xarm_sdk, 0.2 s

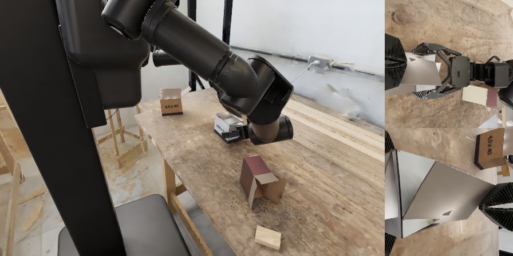R 419 -39 30, 2 85 -53, 100 -2 0, 78. L 438 19 143, 0 -76 -64, -100 1 0, 0. Camera -114 -754 576, 37 78 -51, 90 -43 0
right.set_servo_cartesian([418.8, -39.0, 29.7, -180.0, -57.7, 89.0])
right.set_gripper_position(702)
left.set_servo_cartesian([438.4, 19.3, 142.6, -179.9, -49.8, -90.4])
left.set_gripper_position(0)

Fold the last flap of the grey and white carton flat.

right.set_servo_cartesian([418.7, -38.8, 29.6, -180.1, -57.8, 89.1])
right.set_gripper_position(645)
left.set_servo_cartesian([419.0, 1.1, 128.7, -180.2, -50.0, -90.5])
